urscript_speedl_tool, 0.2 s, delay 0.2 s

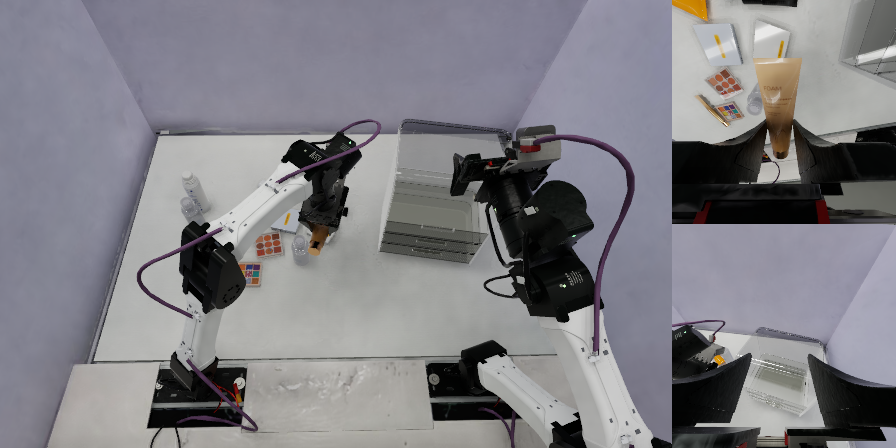R 256 501 447, -11 -7 99, 99 -5 11, 86. L -24 778 470, 7 97 25, 97 0 -26, 39. Camera 940, 1 85 52, 100 -1 0

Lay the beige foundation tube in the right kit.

speedl(in_tool([0.000, 0.000, 0.000, 0.00, 0.00, 0.00]), a=5) # right
rq_move(0) # right
speedl(in_tool([-0.062, 0.014, 0.191, 0.02, -0.05, 0.04]), a=5) # left
rq_move(255) # left
